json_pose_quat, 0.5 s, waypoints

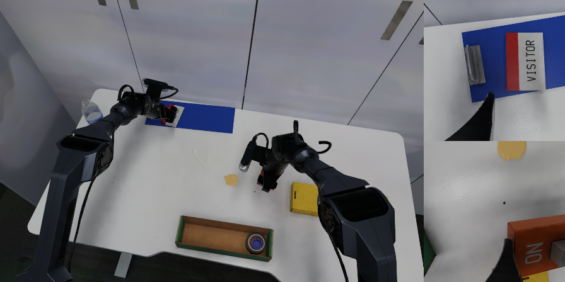R 434 -104 115, 10 7 -99, 98 -19 9, 57. L 607 280 101, 50 -5 -86, -9 -100 0, 85. Camera 17 -16 958, 51 10 -85, 19 -98 0
{"right": {"position": [0.434, -0.104, 0.115], "rotation": [0.006, 0.767, 0.638, 0.063], "gripper": 0.057}, "left": {"position": [0.607, 0.280, 0.101], "rotation": [0.012, 0.964, -0.044, 0.260], "gripper": 0.085}}

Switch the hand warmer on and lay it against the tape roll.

{"right": {"position": [0.382, -0.064, 0.132], "rotation": [0.008, 0.882, 0.471, 0.019], "gripper": 0.051}}
